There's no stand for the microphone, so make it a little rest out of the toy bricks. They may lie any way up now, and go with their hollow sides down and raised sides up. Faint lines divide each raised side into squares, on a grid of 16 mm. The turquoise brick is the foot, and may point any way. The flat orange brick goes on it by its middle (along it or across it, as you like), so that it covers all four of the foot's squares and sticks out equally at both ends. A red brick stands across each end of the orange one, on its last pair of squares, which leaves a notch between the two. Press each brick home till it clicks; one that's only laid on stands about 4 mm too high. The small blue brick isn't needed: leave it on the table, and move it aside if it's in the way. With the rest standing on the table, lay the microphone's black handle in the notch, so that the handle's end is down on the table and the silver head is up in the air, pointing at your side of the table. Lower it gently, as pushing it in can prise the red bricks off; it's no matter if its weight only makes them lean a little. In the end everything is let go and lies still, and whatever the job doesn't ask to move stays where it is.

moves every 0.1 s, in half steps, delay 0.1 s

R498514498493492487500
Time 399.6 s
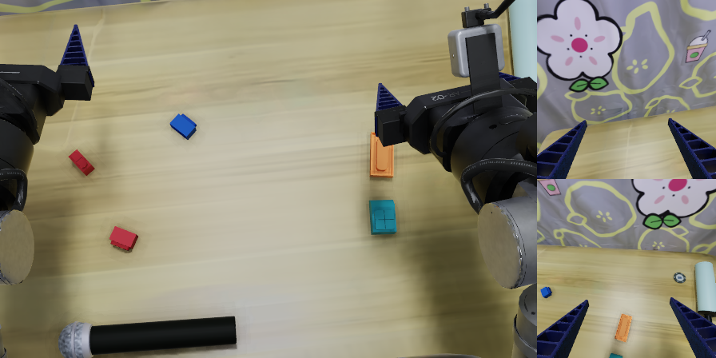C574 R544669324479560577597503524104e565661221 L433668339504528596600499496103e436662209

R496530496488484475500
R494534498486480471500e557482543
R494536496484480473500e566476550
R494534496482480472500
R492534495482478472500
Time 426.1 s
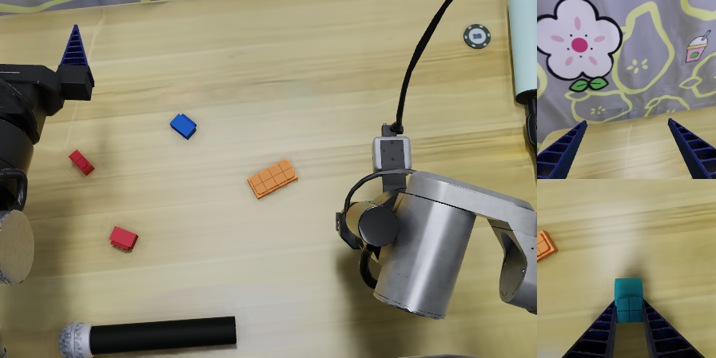C574 R535713292500594533600499501031e594640248 L433668339504528596600499496103e436662209

R423454486
R427474488
R439486487
R441498487500502500490e445498532
R437506487e441496533
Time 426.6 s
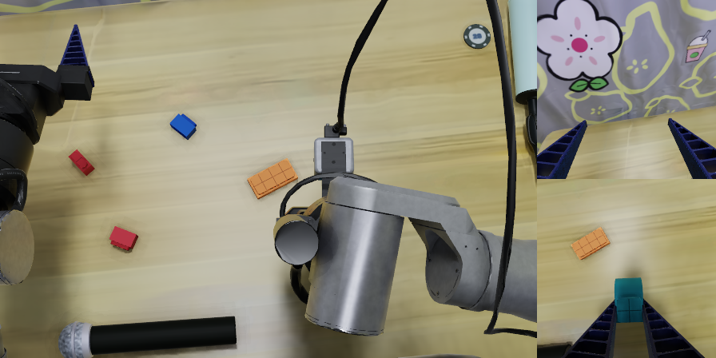C574 R517704287499594533600501500031e579644255 L433668339504528596600499496103e436662209

R437508487498500498490
R441520487
R443532487
R453534486500502500490e455498510
R467534491e469492514
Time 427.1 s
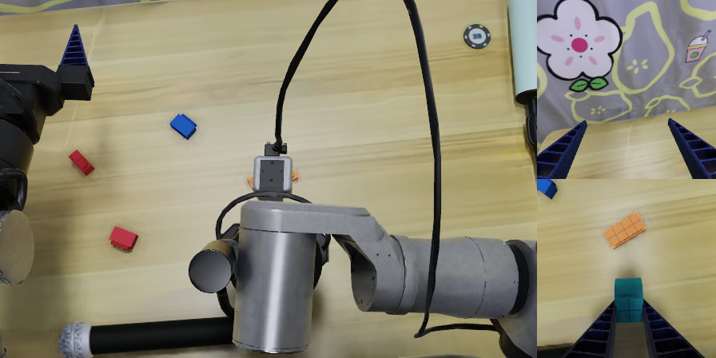C574 R501709283500595532600501498031e565645259 L433668339504528596600499496103e436662209

R478534498
R482530499
R486524499
R490520497e487492511
R496518498e493488513
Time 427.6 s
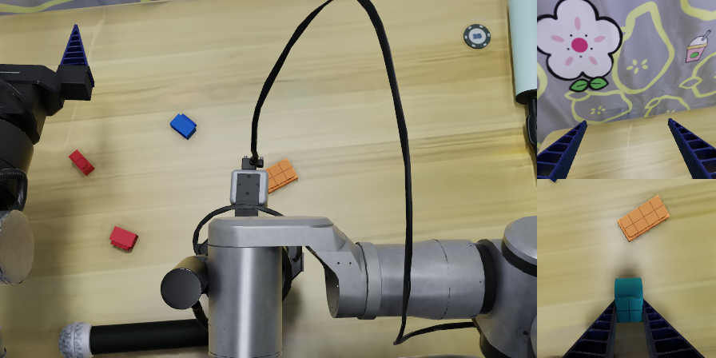C574 R495716282500595532600501498031e559645259 L433668339504528596600499496103e436662209

R500512504
R502512502
R500512502
R498512502
R498512500e493492509
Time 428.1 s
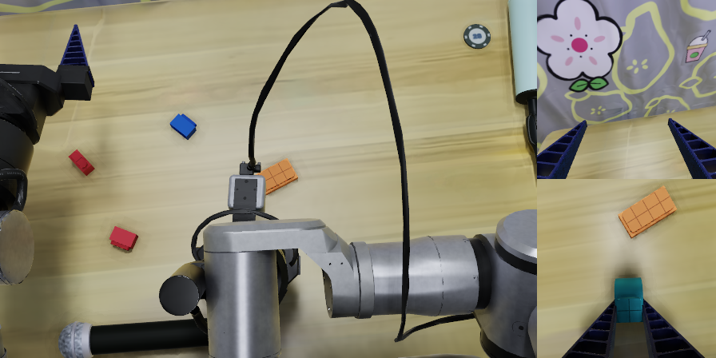C574 R495720282500595532600501498031e558644261 L433668339504528596600499496103e436662209

R498510500e493490511
R502504504
R502502504
hold
hold
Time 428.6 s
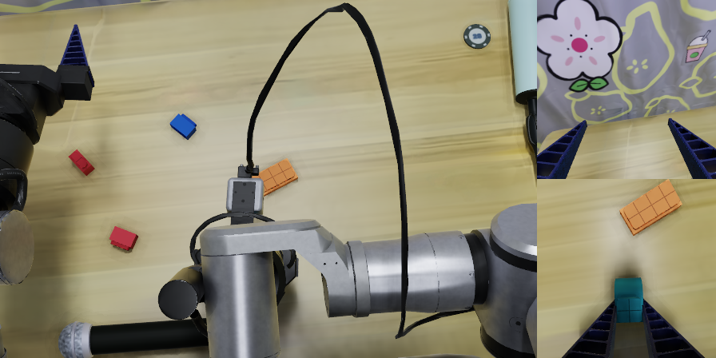C574 R494721281500595532600501498031e558643262 L433668339504528596600499496103e436662209

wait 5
R500500500498502500515
R500500500498502500515
R500498500500500500512
hold
hold
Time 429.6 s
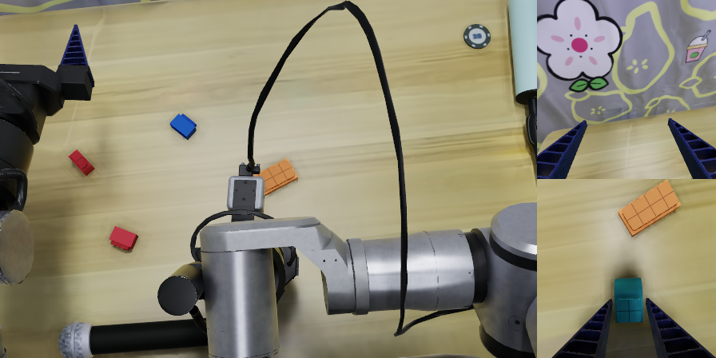C574 R495721281500595532600500497044e558642262 L433668339504528596600499496103e435662208

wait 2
R510474505 L508518477496504502500
R519448510 L516538455492506503500
R517442513 L518544449490508503500
R527450514 L520542449490508501485e454490454
R543454520498500500500 L518544447488508503485e448486452
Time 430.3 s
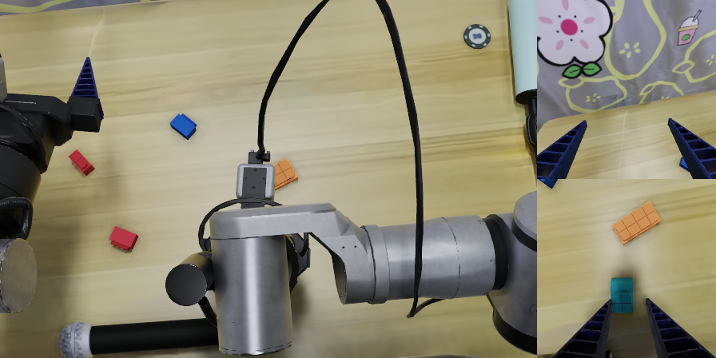C574 R499712283501595531600500497044e562639265 L436674331508533594600500492100e434662201

R546460522e546460526 L522542450490510505492
R546464524e550456522 L522540452492510501484
R554470526500498502500 L520542449490510501484
R556472527 L518542447490508503491
R556476527498500500500 L520540447492508503484
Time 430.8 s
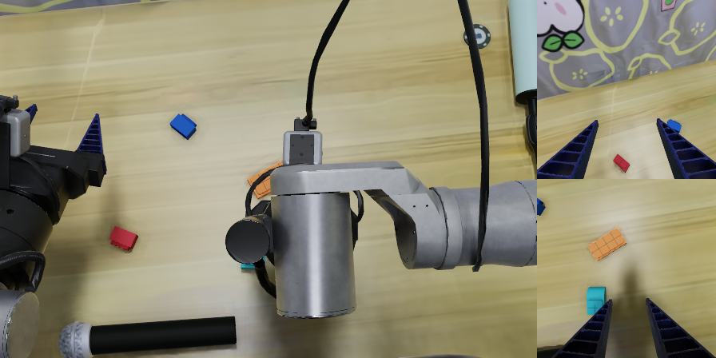C574 R512703289501595530600500498044e575630269 L440685318514542590599501483074e426659190

R558480525 L520542447492510501485e473482462
R560480527498502502500 L518542449490510501491e471480468
R560482525e557460493 L518544449490510503493
R562482527498500500500e553462490 L522542448492510501494
R562482527 L520542447492510501500
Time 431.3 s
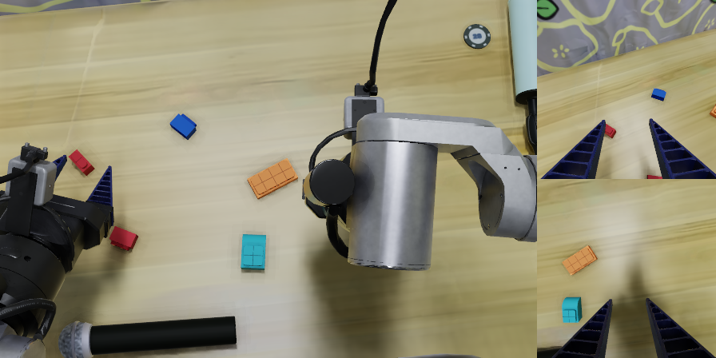C574 R528698296500596528600500498044e590622267 L445696305521549584597502475055e421655181

R560482527498502502500 L518540449492510501500
R560482527 L518540451492510499500
R562482529498502500500 L518542451492508499500
R560482527 L516536457492508501500
R554482524498502500500 L513528467494506502500
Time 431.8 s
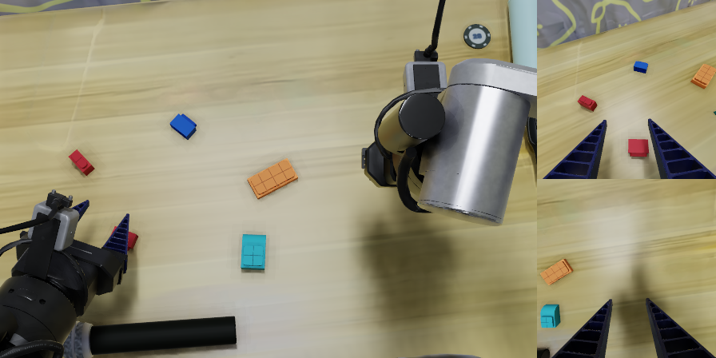C574 R544693303500597526600500499044e601614263 L450705293527555579594501467053e418651175

R545484520 L508520475496504500500
R537488517 L508518479496504500500
R521494510 L503512486
R517496507e507502493 L502504494
R517494507498500500500e507502493
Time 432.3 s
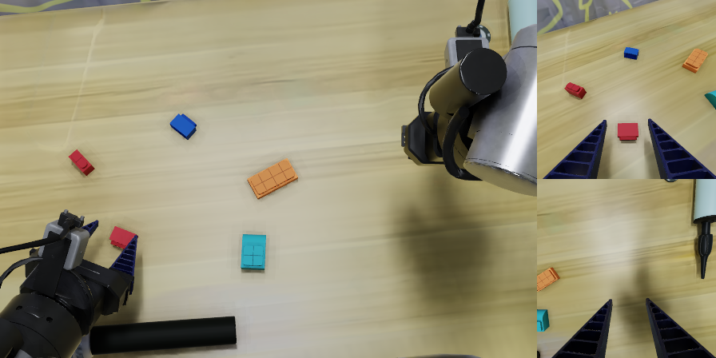C574 R553689307500597526600500498044e606608260 L451709288530557576593500464053e417649173

R519494508
R515494507
R514496505
R512498505
R512498505
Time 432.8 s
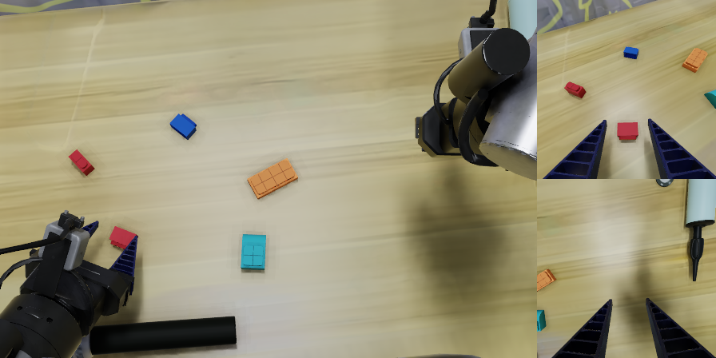C574 R556688309501597525600500498044e607608258 L451709288530557576593500464053e417649173

R512498505
R510498503
R506498500
hold
hold
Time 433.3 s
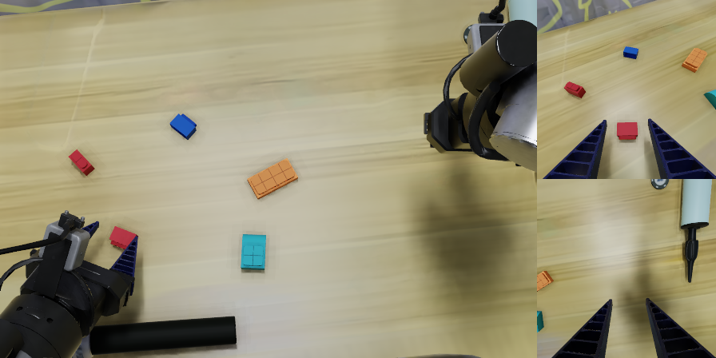C574 R558687310501597525600500498044e608607258 L452709288530557576593500464053e417649173

hold
L500520500500500500493
L500534502500500500493
L500534504
L500524504
L500520504
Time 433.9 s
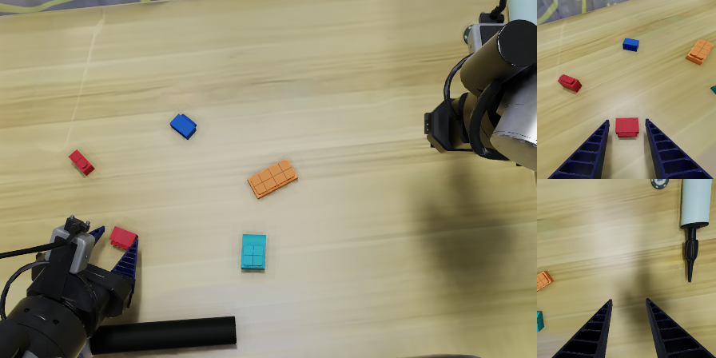C574 R558687310501597525600500498044e608607258 L451715287530558576593500464047e417650174

L500518504
L502514504
L502514504
L502512504
L500512504
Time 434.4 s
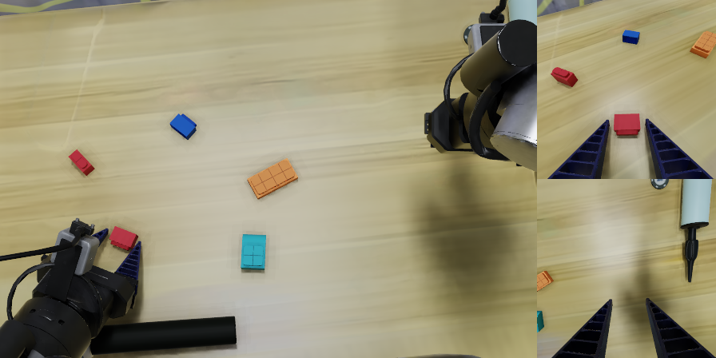C574 R558687310501597525600500498044e608607258 L451720287530558576593500464047e417651176

L500508504
L500502502502500500460
L500498502502500500460
L500500502500500500467
L500500502500500500469
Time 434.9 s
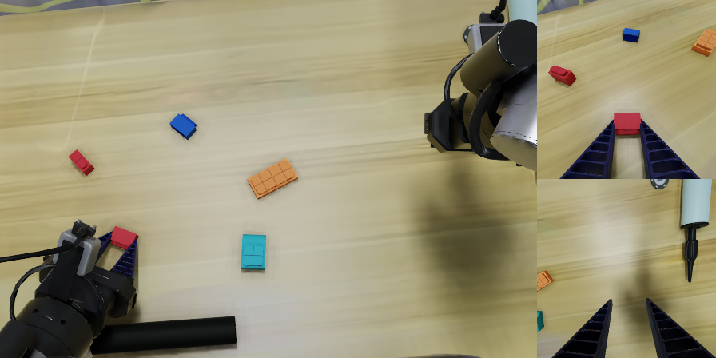C574 R558687310501597525600500498044e608607258 L452721288530557576593500464031e417651176

L500500502500500500469
L500500502500500500469
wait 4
L508474503495496494490
L514450505491492485490
L519446514490486479490
L523462514484482477490
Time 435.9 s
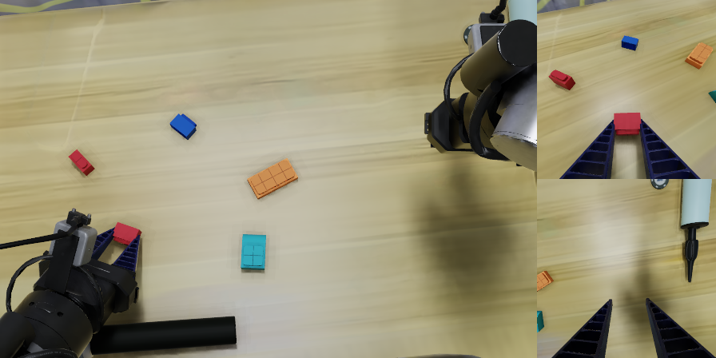C574 R558687310501597525600500498044e608607258 L454716288531559574594491468031e419652176

L525466516484482475490
L525466518484482475490
L525468516484482475490
L525468518484482475490
L525470518482480474490
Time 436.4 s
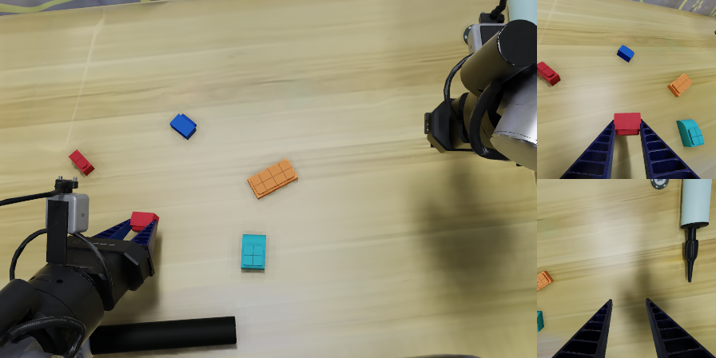C574 R558687310501597525600500498044e608607258 L461708291534564569593464488031e426656180

L525470518484480477490
L525478516484480477490e503510532
L525484516482480476490e493508534
L527492514482482478490
L529496514482480478490
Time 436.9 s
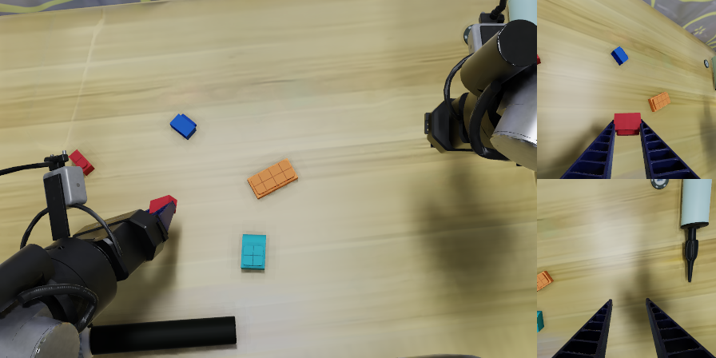C574 R558687310501597525600500498044e608607258 L468703295537568564582444513031e430660188

L525500514480480478490e501506534
L525498516480480478490e487502535
L525500512482480480490
L529498512482480478490
L527500514480478480490e501502534
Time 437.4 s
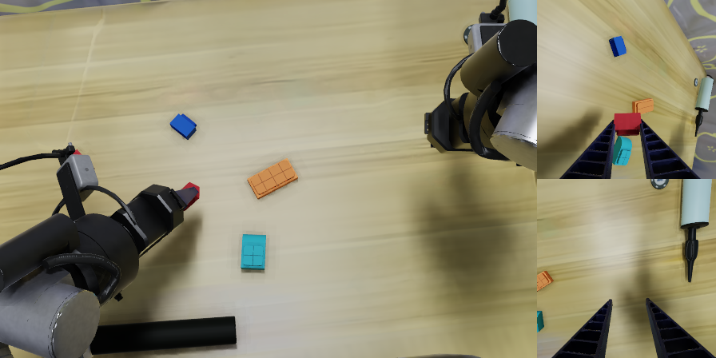C574 R558687310501597525600500498044e608607258 L476703298539572558564434539031e434662196

L525498516480478480490e491500537
L527500512479480482490
L529500512480478480490
L527498514480478480490e501500532
L523500514478478480490e489496535
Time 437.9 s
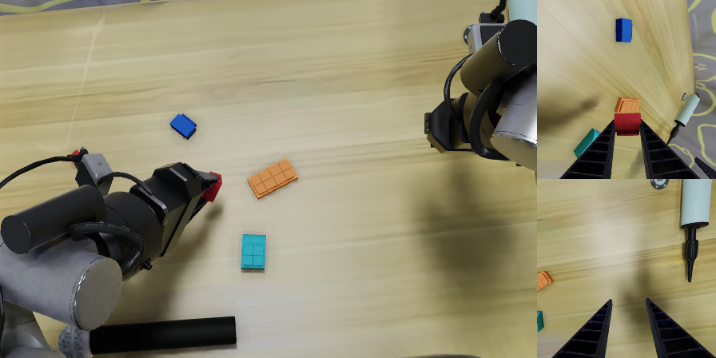C574 R558687310501597525600500498044e608607258 L483703301542575551539434564031e438663204

L525500514479480484490
L529500512479478482490
L527498514479476482490e506498531
L525500514477476484490e493494534
L527500514479478484490
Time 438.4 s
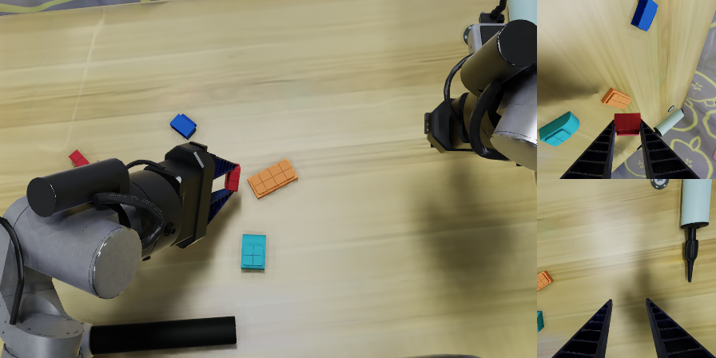C574 R558687310501597525600500498044e608607258 L490703304544578544513446583031e439662212

L529502512477478484490
L525506514477476484490e508494531
L527508514477476484490e498492530
L527512512477478486490
L529510512477476486490
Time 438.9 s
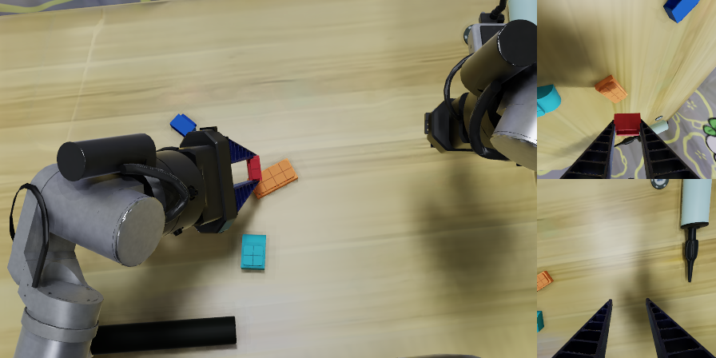C574 R558687310501597525600500498044e608607258 L497705307547580537486465593031e442661220

L525512514477476486490e506492529
L525512514477476486490e495490532
L525514514477476490490
L531512513477476488490
L521518510483482491490e500490522
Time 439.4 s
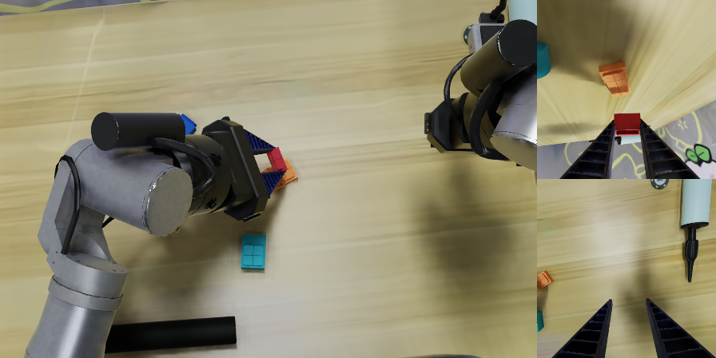C574 R558687310501597525600500498044e608607258 L505708310549582530462489592031e446659227

L509522507488488495490e482492521
L506522504492494497490
L508510503
L504508502
L502510504500498500490e471492512
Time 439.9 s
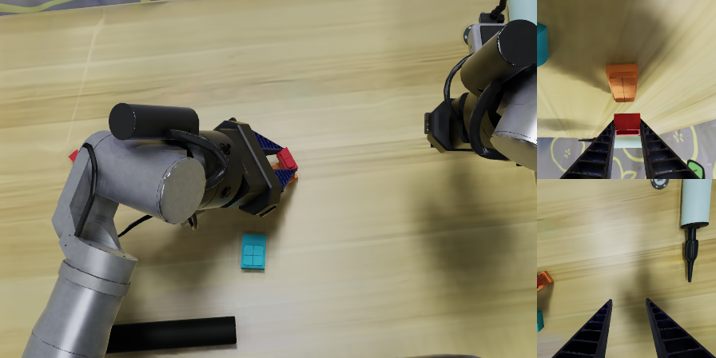C574 R558687310501597525600500498044e608607258 L507713311550582527454499589031e445658230

L502512502e465490515
L498516500500500502490
L504512500
L502506502e485494507
Le485494507
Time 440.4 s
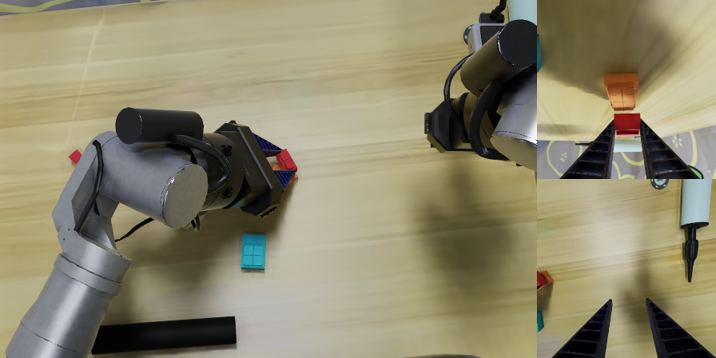C574 R558687310501597525600500498044e608607258 L507716312550582527453500588031e441656232

hold
hold
hold
L502504496498500504490
L501508490495500508490
L503508492498500506490
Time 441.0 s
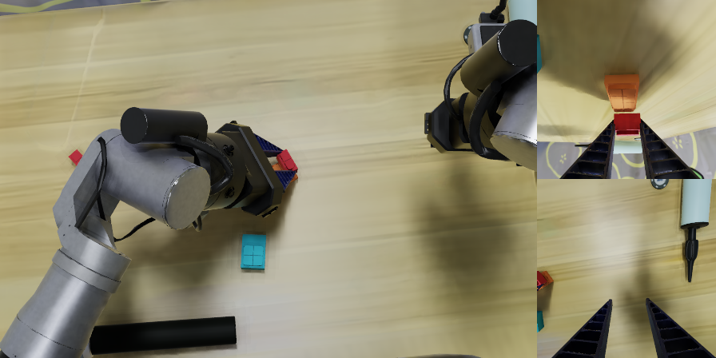C574 R558687310501597525600500498044e608607258 L507716311548584526452500588031e440656234

L502506498e477488516
Le470486520
L494504500
L502504498
L500506500
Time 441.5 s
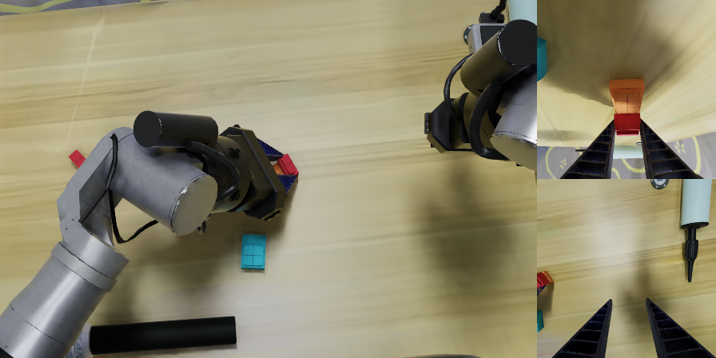C574 R558687310501597525600500498044e608607258 L507718311547585526452499588031e437654236

L500508500e487492511
L500510498e485490513
L496510498
L498506498
L498508500
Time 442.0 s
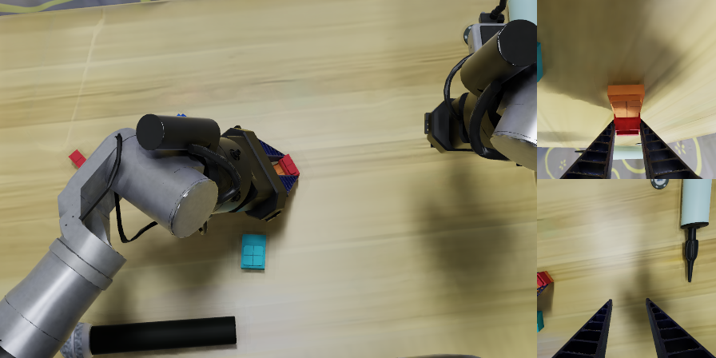C574 R558687310501597525600500498044e608607258 L508719311547584526452499588031e435653238

L498510498
L496512498e489492509
L494514496e487490511
L493518493
L493522493
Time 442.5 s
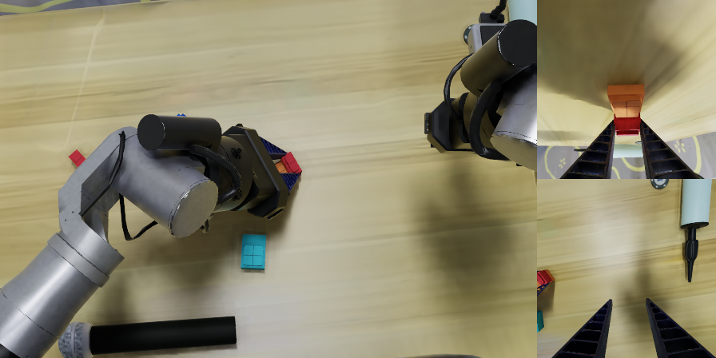C574 R558687310501597525600500498044e608607258 L509719312548583527452499588031e434651239

L491524491
L500500500500500500490
L500500500
hold
L502496500
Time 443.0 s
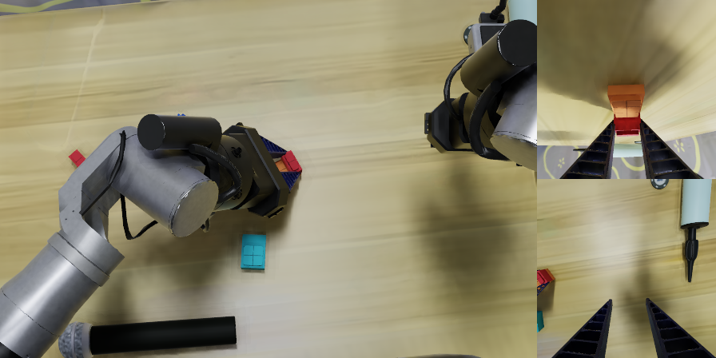C574 R558687310501597525600500498044e608607258 L509719312548583527452499588031e434651239

hold
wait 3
L502500500500500498514
L500500500500500498514
L500500500500500500512
hold
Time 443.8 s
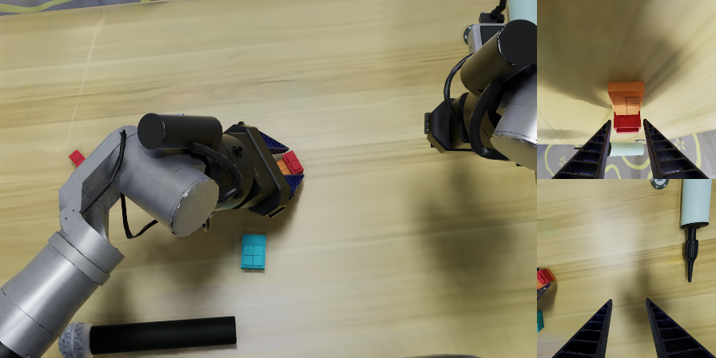C574 R558687310501597525600500498044e608607258 L509718312549583527453499588043e434651239

hold
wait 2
L494470500502504502500
L490438501506510504500
L481440507511518509500
L476460504513524511500
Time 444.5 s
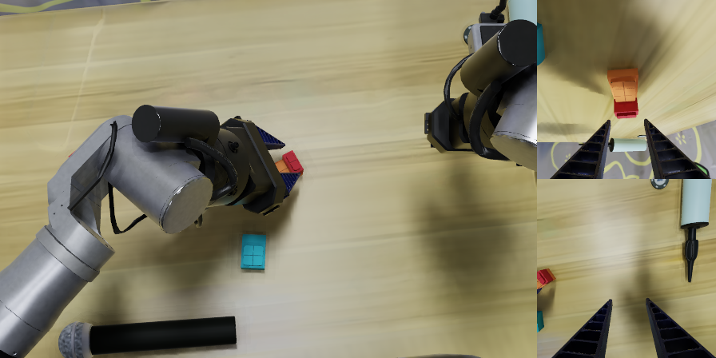C574 R558687310501597525600500498044e608607258 L507712312548584527457496590044e430649241

L470478502513530515500
L468482501515532515500
L468484503515530515500
L466486501513530515500
L468484501513532515500
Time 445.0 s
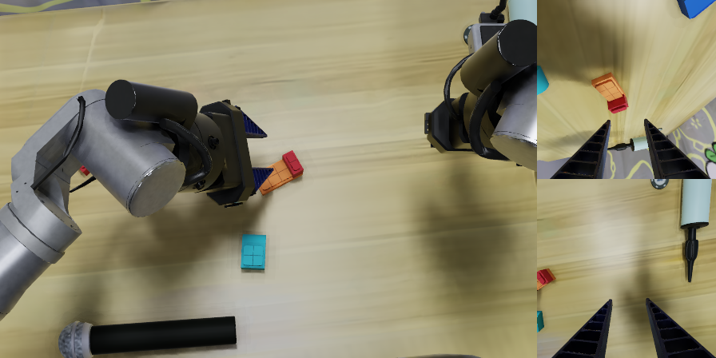C574 R558687310501597525600500498044e608607258 L499706312544586525485480597044e423644244

L466484503513532515500
L468486501511532515500
L466488501511532515500
L466492501511532515500
L466496503511532515500
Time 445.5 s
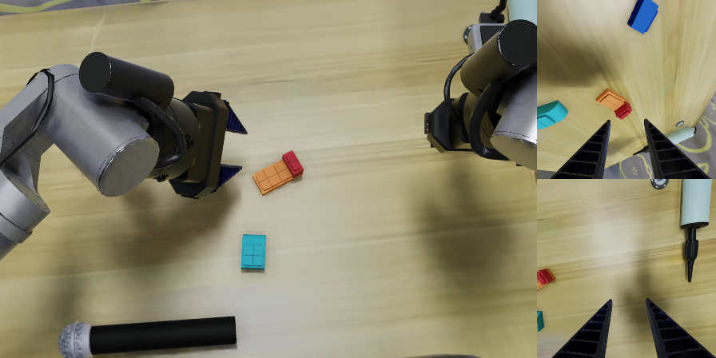C574 R558687310501597525600500498044e608607258 L491702312539589522518469593044e418638248

L466500503511532513500e492490503
L464500501511532513500e492492501
L464500501509530513500
L464500503509532515500
L464500503509532515500
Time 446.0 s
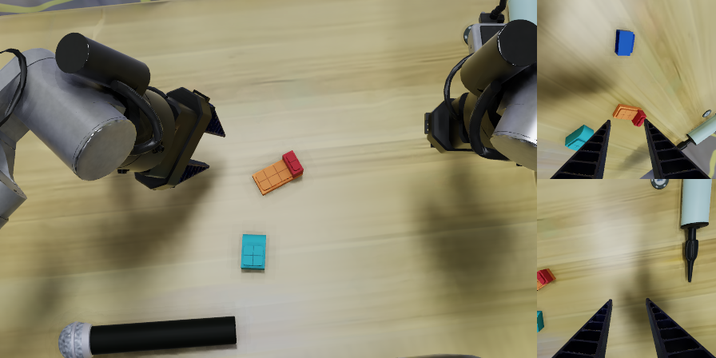C574 R558687310501597525600500498044e608607258 L482702312534592519550465579044e415634249

L464500501509532513500
L464500501507532513505
L466500501507532513505
L466500503507534513500
L464502501507534513500
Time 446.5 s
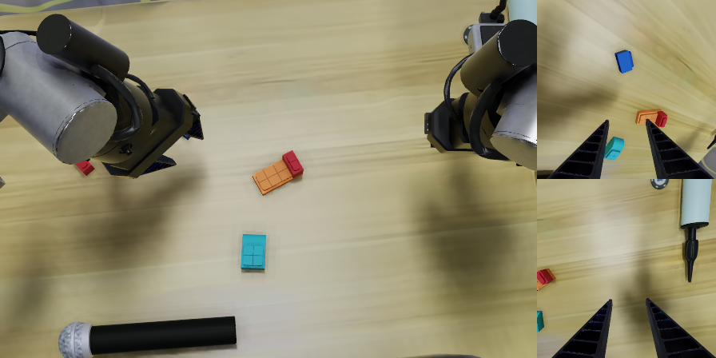C574 R558687310501597525600500498044e608607258 L473702312529594516576466556048e413630251

L464500503507532513500
L464500501507532513500
L464500503507534513500
L464500501505534512500
L464500501505534512500
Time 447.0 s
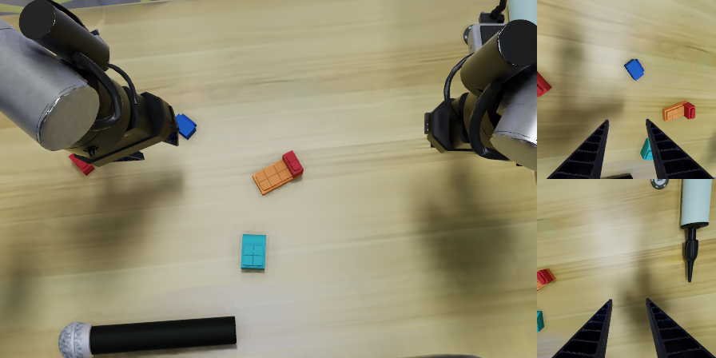C574 R558687310501597525600500498044e608607258 L464702313524596514593473526048e411626252

L464500501505534512500
L464500501503532510505
L466500503503534510505
L464504503503534510500
L464506501503534510500e500500500
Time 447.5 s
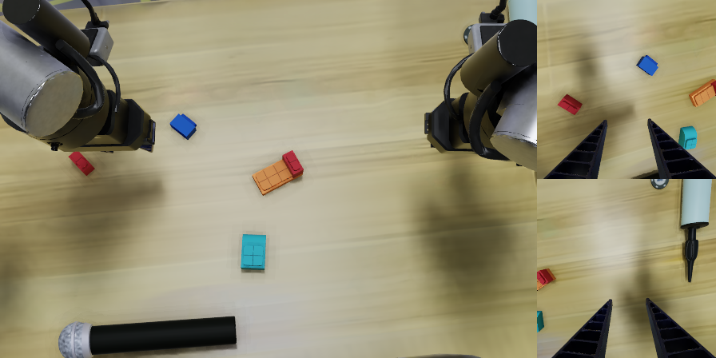C574 R558687310501597525600500498044e608607258 L456703313519598511598482493052e410623253

L462510501503534512500e500502498
L466512501503532510500
L466514499501534510500
L464514503501534510500
L464514503501534508500
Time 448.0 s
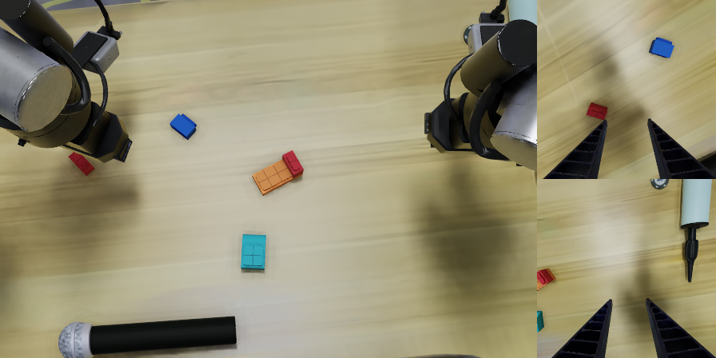C574 R558687310501597525600500498044e608607258 L446706313513599508591492460053e410623253

L468512501501532508500
L478506502502518506500
L482506505502516504500
L480506504502518504500
L480506502502516506500
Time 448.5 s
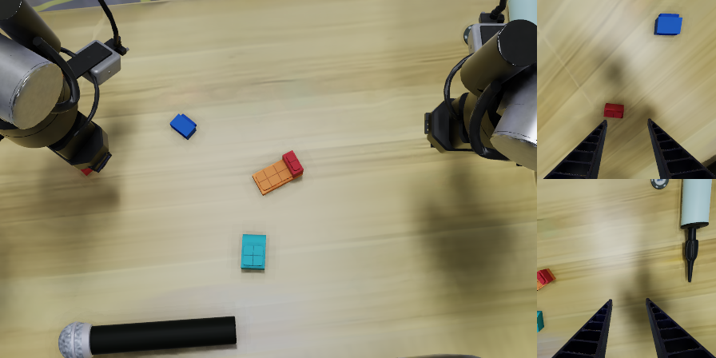C574 R558687310501597525600500498044e608607258 L440708313509599507580497439053e410622254

L484504503502514504500
L486504503500514504500
L484506501500514504500
L486506501500514504500
L490504501500508502500
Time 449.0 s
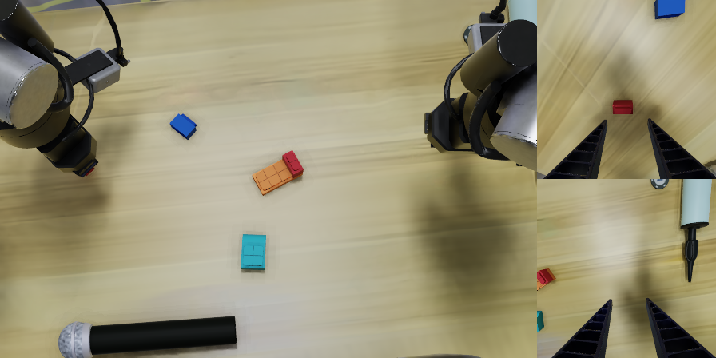C574 R558687310501597525600500498044e608607258 L436710313506600506570499429053e410622254

L496500502
hold
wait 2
L500518504500500500493
L500532504500498500493
L498536500
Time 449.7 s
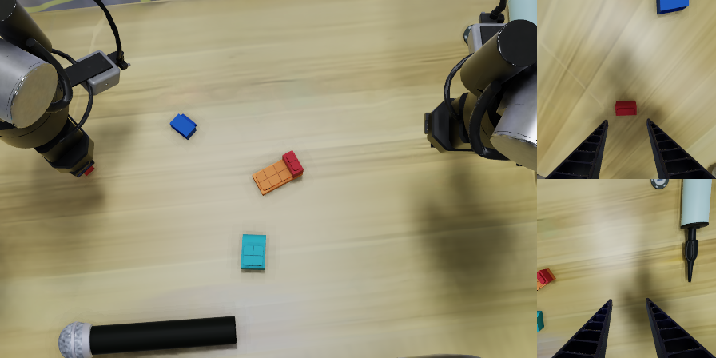C574 R558687310501597525600500498044e608607258 L436712314506600506569500427049e411622254

L496530498
L496526498
L498520500
L498518498
L498518498
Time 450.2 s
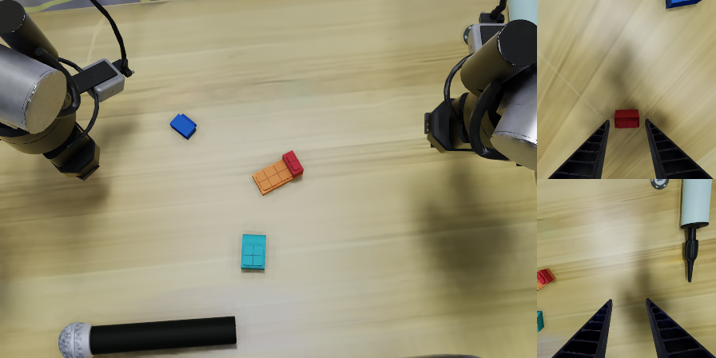C574 R558687310501597525600500498044e608607258 L436718314506600506569500428047e414625255

L496518498
L496518498
L498512498
L498506498500500500460
L498502498500500500460
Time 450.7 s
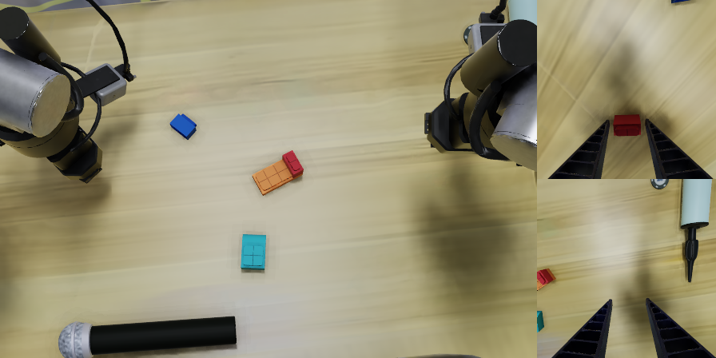C574 R558687310501597525600500498044e608607258 L436721314506600506569500428039e415627255

L498502498500500502468
L498502498500500502469
L498502498500500500469
L498502498500500500469
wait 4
L520466496500502500490
L541432493500504500490
